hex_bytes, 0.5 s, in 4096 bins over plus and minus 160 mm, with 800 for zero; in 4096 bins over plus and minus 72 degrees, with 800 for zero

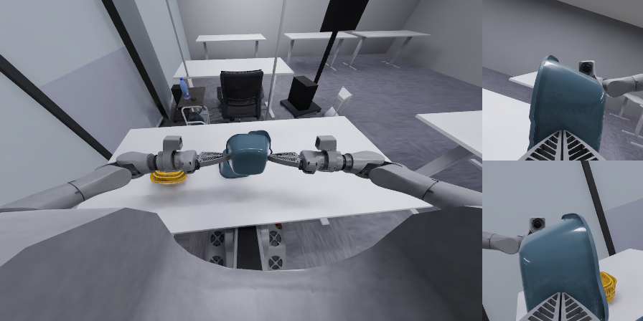R 113 396 338, -99 5 13, 14 31 94, 0. L -60 391 337, 99 3 13, 13 -31 -94, 0. Base. Head 0 51. Camera 672, -1 77 63, 100 1 0

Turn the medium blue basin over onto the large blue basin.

813B0C8E5715890ABEFFF8514AB7F992E8AB559FFF8008007FB800800
